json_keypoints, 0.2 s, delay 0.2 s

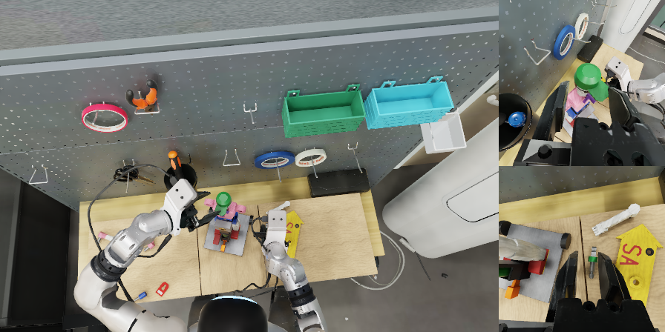R 319 -52 132, 67 15 -73, 6 -99 -16, 21. L 307 90 389, 51 -69 -50, -81 -58 -3, 46. Camera 75 -10 1257, 36 2 -93, 8 -100 1
{"right": {"points": [238.8, -70.8, 218.8, 318.1, -31.9, 135.1, 320.4, -72.8, 128.5]}, "left": {"points": [245.3, 173.1, 449.3, 280.3, 70.7, 387.9, 333.7, 108.9, 389.8]}}

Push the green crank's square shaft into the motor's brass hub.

{"right": {"points": [263.8, -62.3, 214.8, 304.9, -39.3, 102.5, 303.5, -81.2, 101.2]}, "left": {"points": [246.3, 173.5, 451.5, 281.0, 70.3, 391.0, 335.0, 109.0, 392.6]}}
